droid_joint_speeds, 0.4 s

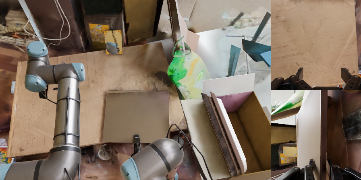R joints 116 -34 129 -249 -120 -75, 514 -8 10, 92 -10 -37, -37 7 -93, 34. L joints 87 -54 56 -93 -80 -82, 756 400 235, 2 18 -98, -98 18 1, 87. Camera 69 74 1231, 52 -9 -85, -17 -99 0

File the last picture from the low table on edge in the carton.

[0.15, -0.52, -0.01, 0.62, -0.26, 0.15, 1.00, 0.00, 0.00, 0.00, 0.00, 0.00, 0.00, 0.00]
